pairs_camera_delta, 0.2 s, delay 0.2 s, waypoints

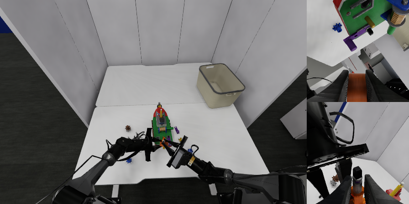R 58 200 678, -78 -46 43, 53 -85 4, 17. L 33 223 740, 80 12 59, 4 -99 13, 22. Camera 929, -3 -65 -76

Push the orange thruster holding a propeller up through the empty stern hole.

R: position x=+4 y=+3 z=-1 rotation rx=+0.2 ry=+0.0 rz=-0.4 grip=+22 | L: position x=+1 y=+1 z=-1 rotation rx=-0.1 ry=+0.0 rz=-0.2 grip=-22
